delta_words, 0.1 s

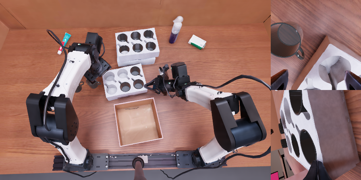R 58 729 277, -83 52 18, 52 85 -9, 0. L -170 693 322, 0 99 12, 71 -8 70, 68. Camera 795, 0 94 33, 100 0 0

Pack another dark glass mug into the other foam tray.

R right 2 down 10 near 5 tipnear 2 tipright 1 L left 46 up 2 near 15 tipaway 1 ccw 17 tipright 2 open 7
